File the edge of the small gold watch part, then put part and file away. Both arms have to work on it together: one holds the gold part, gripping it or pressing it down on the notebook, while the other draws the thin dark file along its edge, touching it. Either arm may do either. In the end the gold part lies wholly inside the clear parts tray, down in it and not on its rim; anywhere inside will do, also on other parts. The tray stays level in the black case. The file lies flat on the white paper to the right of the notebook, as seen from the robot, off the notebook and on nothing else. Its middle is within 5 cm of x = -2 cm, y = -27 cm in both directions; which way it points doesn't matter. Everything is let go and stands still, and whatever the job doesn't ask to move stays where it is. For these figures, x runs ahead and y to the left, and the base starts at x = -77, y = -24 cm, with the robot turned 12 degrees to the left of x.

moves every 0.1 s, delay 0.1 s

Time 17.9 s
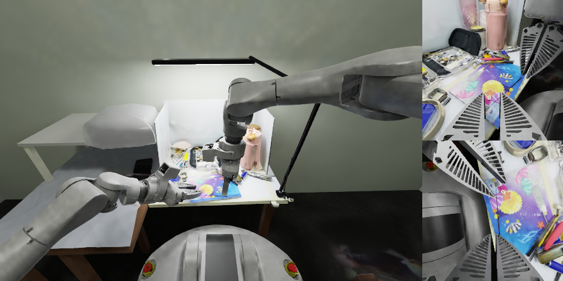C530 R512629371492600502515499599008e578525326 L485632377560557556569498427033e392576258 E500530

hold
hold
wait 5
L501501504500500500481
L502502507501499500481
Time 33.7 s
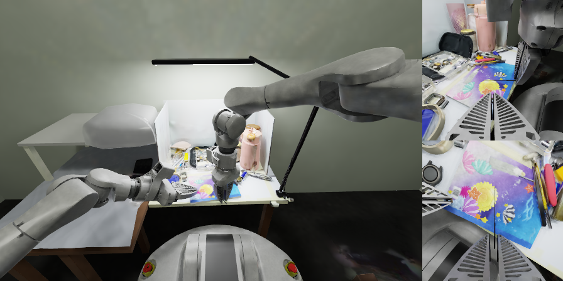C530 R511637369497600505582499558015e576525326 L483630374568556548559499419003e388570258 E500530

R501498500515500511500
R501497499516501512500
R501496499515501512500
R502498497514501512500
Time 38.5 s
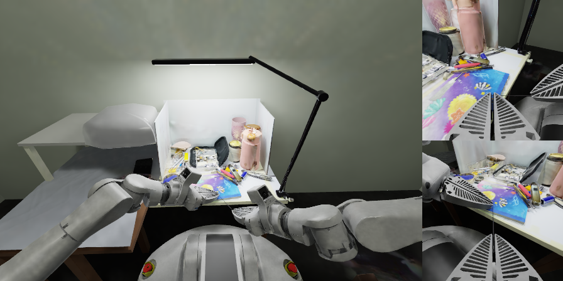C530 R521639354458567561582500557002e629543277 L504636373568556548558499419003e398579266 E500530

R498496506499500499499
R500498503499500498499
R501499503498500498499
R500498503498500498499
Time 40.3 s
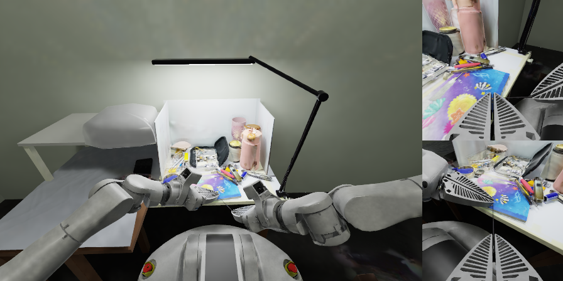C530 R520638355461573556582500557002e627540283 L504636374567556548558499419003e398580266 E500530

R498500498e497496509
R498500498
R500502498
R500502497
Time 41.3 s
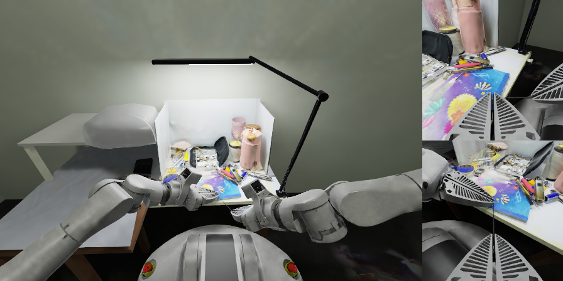C530 R520638355462574556582499557002e626539285 L504636374567556548558499419003e398580266 E500530

hold
R498501502
R497501504
R495500508
R493498511
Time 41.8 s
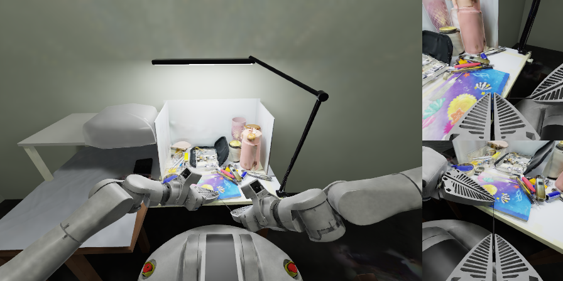C530 R519639355462575555582499557002e625539287 L504636374567556548558499419003e398580266 E500530

R492497511500500500499
R492497511
R493497511
R493497510500500500499
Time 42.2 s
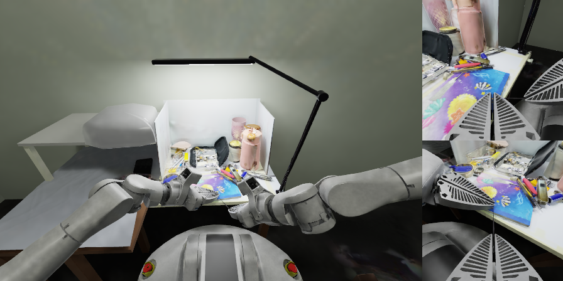C530 R517639358463575554582499557002e624539291 L504636374567556548558499419003e398580266 E500530

R497497509
R502497508
R505497503
R507497499
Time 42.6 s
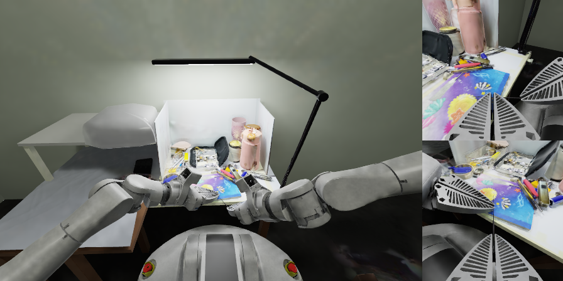C530 R517639360463576554582500557002e623538292 L504636374567556548558499419003e398580266 E500530

R508499493
R509499491500499499499
R508499492
R507498496
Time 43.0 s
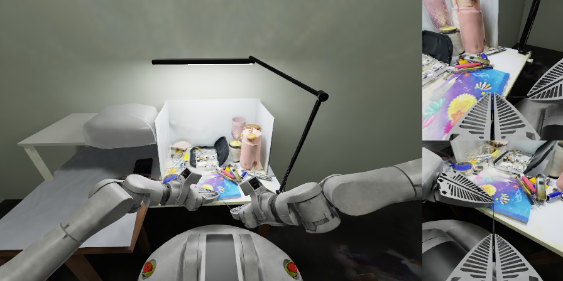C530 R520639356463576553582500557002e625538288 L504636374567556548558499419003e398580266 E500530

R503498499500500499499
R499498502499500498499
R496498505499500498499
R494497507499500499499
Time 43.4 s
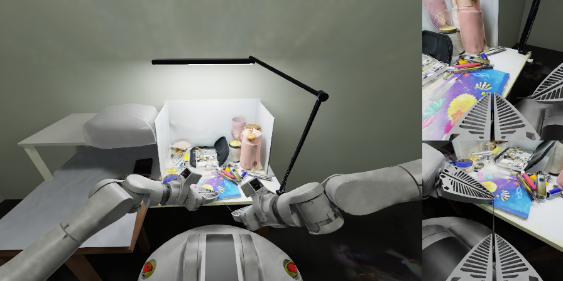C530 R520639354464578551582500557002e625537289 L504636374567556548558499419003e398580266 E500530

R494498509
R493498510
R493497511
R492497511500500499499
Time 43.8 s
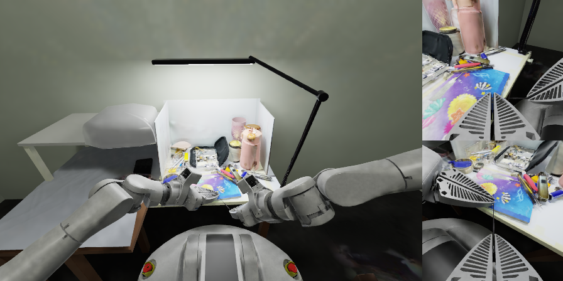C530 R518639357465579550582500557002e623537293 L504636374567556548558499419003e398580266 E500530

R493498510
R494498509
R498497508
R501497507
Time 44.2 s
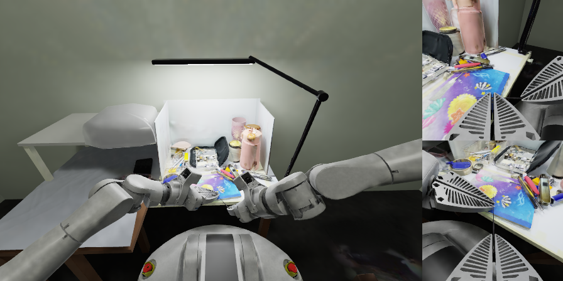C530 R517639359466579550582500557002e621536296 L504636374567556548558499419003e398580266 E500530

R504497502
R507498499
R508499494
R509499491500500499499
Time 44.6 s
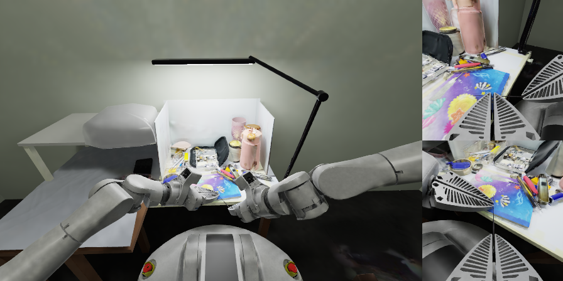C530 R519639358465579550582500557002e622536294 L504636374567556548558499419003e398580266 E500530

R509498493
R508498496
R504499500500500499499
R500499503499500498499
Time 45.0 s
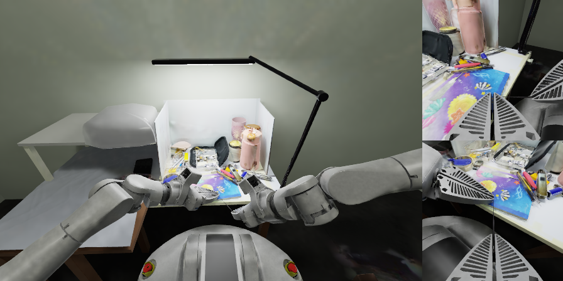C530 R521639354466580549582500557002e624536292 L504636374567556548558499419003e398580266 E500530

R497498505499500498499
R494497507499500499499
R493498509
R493498510
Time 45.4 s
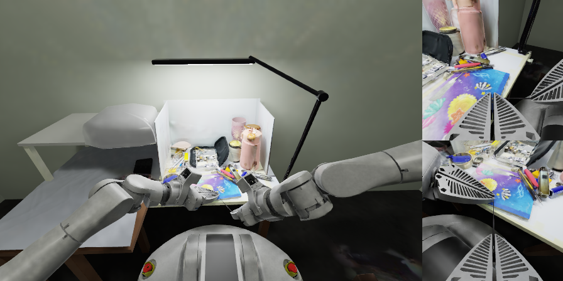C530 R519639355467582547582500557002e622535295 L504636374567556548558499419003e398580266 E500530

R495497508
R496497507500500500499
R495498507
R495498508
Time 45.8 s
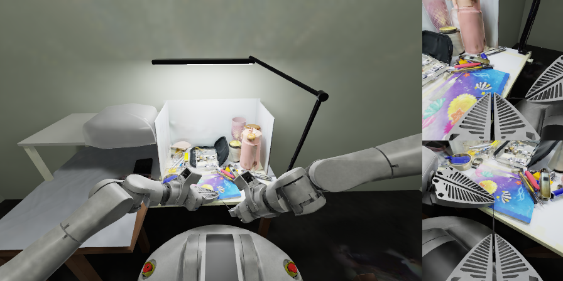C530 R518639357468583546582500557002e620535297 L504636374567556548558499419003e398580266 E500530

R495497507
R495498506
R495498507500500499499
R496498506
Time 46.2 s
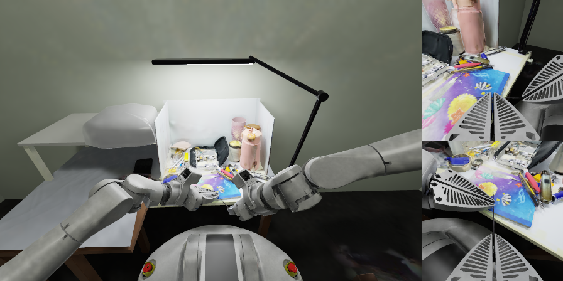C530 R517639359468583546582500557002e619534299 L504636374567556548558499419003e398580266 E500530

R497497504
R498497503
R498497503
R498497503
R498497503
R498498503
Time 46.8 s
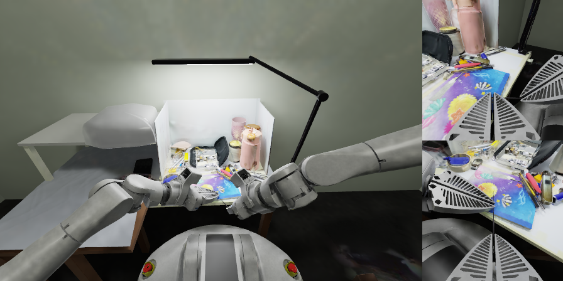C530 R516639360469583546582499557002e618534301 L504636374567556548558500419003e398580266 E500530

hold
hold
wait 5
R502500500499500500499
R505499500498500499499
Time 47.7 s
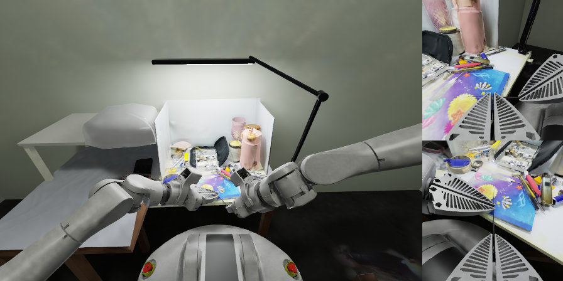C530 R516639360468583546582500557002e618534301 L504636374567556548558500419003e398580266 E500530

R507498498498500498499
R506498496498500498499
R506499494498500498499
R506499495
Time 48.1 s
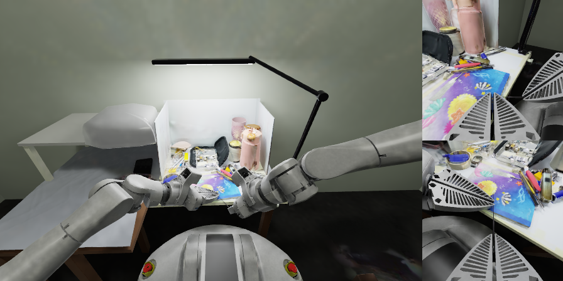C530 R518639358470585542582500557002e618532301 L504636374567556548558500419003e398580266 E500530

R506499496499500499499
R506500495
R505501496
R505502495498500498499
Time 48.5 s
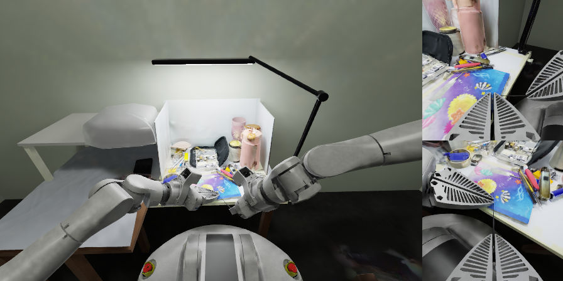C530 R519638357471586542582500557002e619532300 L504636374567556548558500419003e398580266 E500530

R505501495
R505500497499500498499
R504500498
R503501499
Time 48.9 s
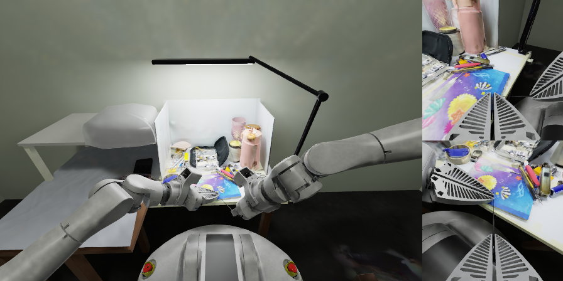C530 R520638355472587540582500557002e619531300 L504636374567556548558500419003e398580266 E500530

R502501499
R502501499
R502501499
R502501500
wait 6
R500500499499500499499
R499500499
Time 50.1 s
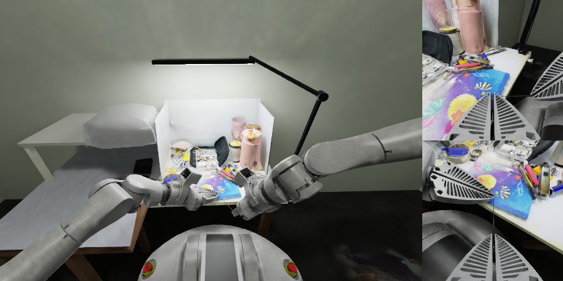C530 R521638355473588539582499557002e618531301 L504636374567556548558500419003e398580266 E500530

R497499499499500499499
R496499499
R495498500499499500499
R496498500
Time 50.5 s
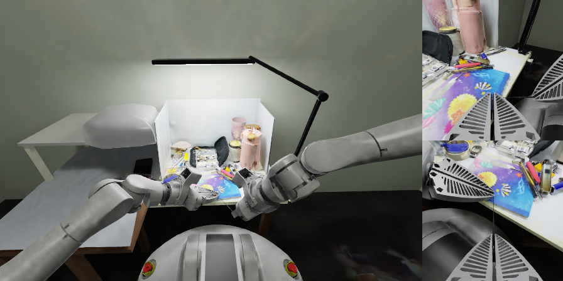C530 R521639354474589538582499557002e617530302 L504636374567556548558500419003e398580266 E500530

R497498500
R497498500
R497498500
R497498501
R497498501
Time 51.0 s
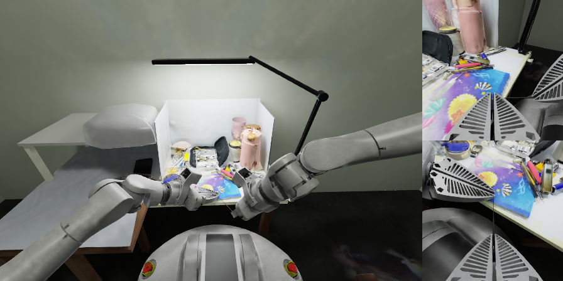C530 R520638354474589538582499558002e617530302 L504636374567556548558500419003e398580266 E500530

R498499500
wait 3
R498500501
R497500503
R497501506
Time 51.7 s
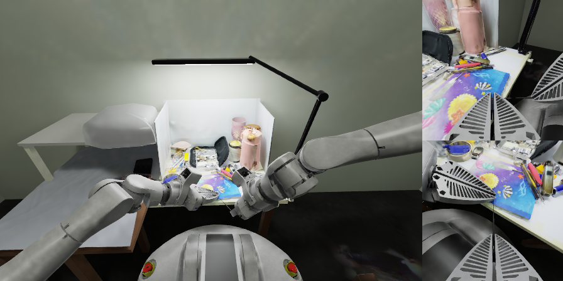C530 R519638354473589538582500558002e616530303 L504636374567556548558500419003e398580266 E500530

R497501507499501499499
R497502507
R497502508
R499502505
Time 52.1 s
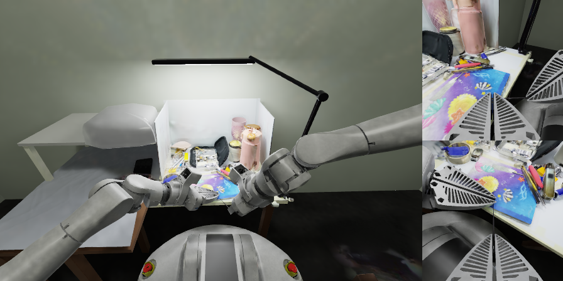C530 R517638357474589537582500557002e614529306 L504636374567556548558500419003e398580266 E500530

R500502504
R499502504e495495506
R499502504e494494507
R499501505
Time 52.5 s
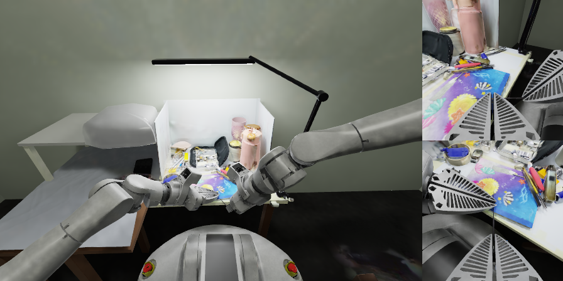C530 R516638359474589537582500558002e612528307 L504636374567556548558500419003e398580266 E500530

R499501506499500499499
R500501505
R501500503
R501500502
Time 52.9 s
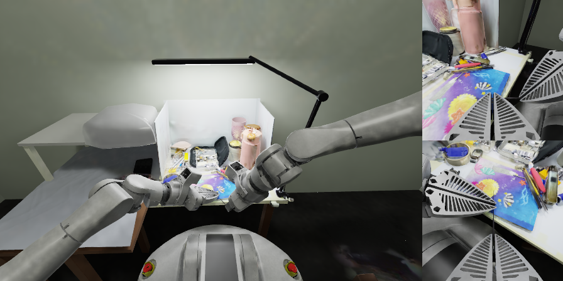C530 R516638360475590536582500558002e611527309 L504636374567556548558500419003e398580266 E500530

R501501501
R502501501
R502501501
R501501501
R501501501
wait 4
R502499502
R504498503
R512489508501500501499 L500495500
R519481512502500502499 L500490500
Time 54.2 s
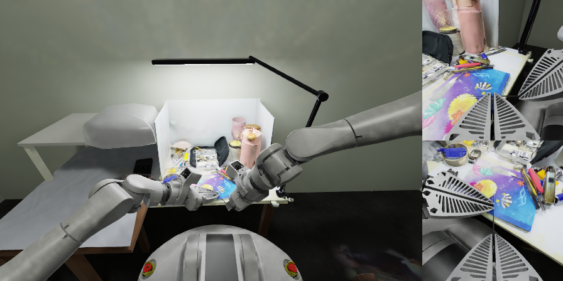C530 R517636361474589537582500557002e613526307 L504636374567556548559499419003e398579267 E500530

R527482515502503501499 L500482503
R532487515502505501499 L500476507500498500497
R526491511501505501499 L500479508
R527495511501506500499 L498485517501494499497
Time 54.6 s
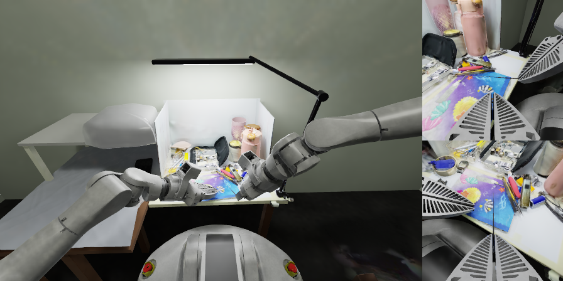C530 R528630368475588541585500553002e619524300 L504630375566558548560499420003e399580268 E500530

R532498511500508500499 L494488526501489499497
R532500510500508500499 L496489524500490499497
R532499512500508500499e511509483 L497490527500489500497
R535500513500509500499e510510483 L494492534500486500497
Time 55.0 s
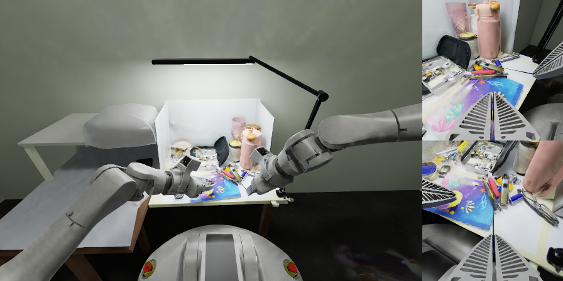C530 R539629372479587544590500543002e623525295 L500628385557558558572499430003e404584271 E500530

R532502510500508500499 L495494531500488499497
R528503509500507499499 L494494532500488499497
R527504509500506499499 L491494536500485500497
R522505506499505499499 L494493531500487500497
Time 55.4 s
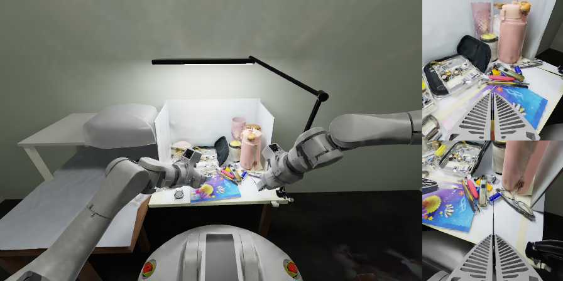C530 R551630377484587546594500533002e625527291 L497628398544559567584499446003e414589276 E500530

R513510502498503499499 L495492531500488500497e525505518
R505515499 L491493536500486500497e528503520
R501516497497500500499 L496493530500488499497
R500514498 L496493530500488499497
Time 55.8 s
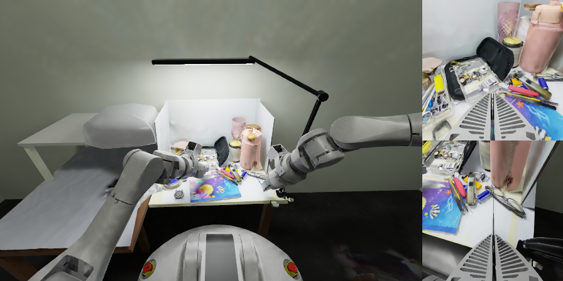C530 R554633379486588545595500530002e625528290 L494627409531560574592499461003e426591283 E500530

R500513497 L492494534500486500497
R500511497 L495494530500488499497
R500509498 L497496525500490499497
R500507498 L495497523501491500497e513494514
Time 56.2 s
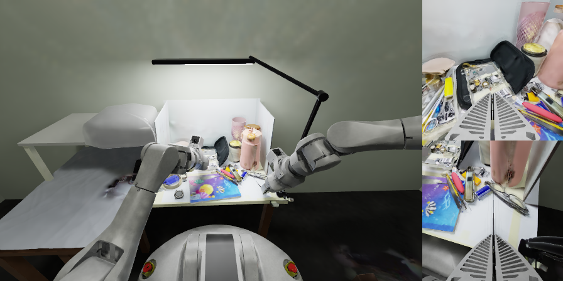C530 R554637378486589544595500531002e625529291 L491627420518561577597500478003e436591289 E500530

R500506498 L498497518501494499497e506494511
R500504498 L499501511501497499497
R500502499 L499505505
R500502499 L499505503
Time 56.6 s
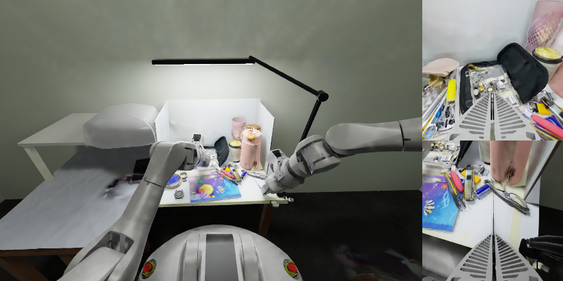C530 R554638378486589544595500531002e625530291 L490628425514561578599499483003e439590291 E500530

R500502498 L498506502
R500502498 L499505502
L499505501
L499505501e493498501
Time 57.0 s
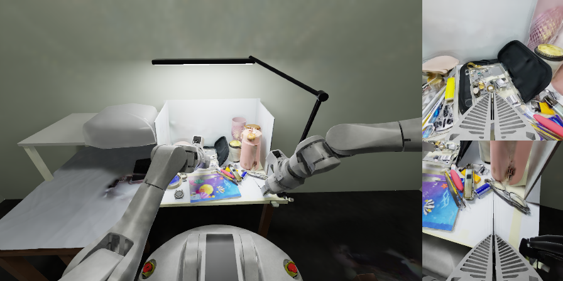C530 R554638378486589544595500531002e625530291 L490631425514561578599499483003e438590291 E500530

L499503501e493497502
L496502503
L499501503
L500500502
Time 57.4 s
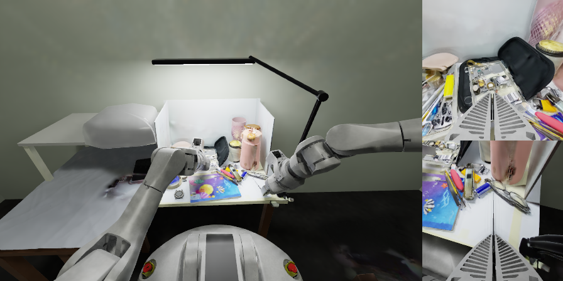C530 R554638378486589544595500531002e625530291 L490633425514561578599499483003e436590291 E500530

L500498502
hold
hold
hold
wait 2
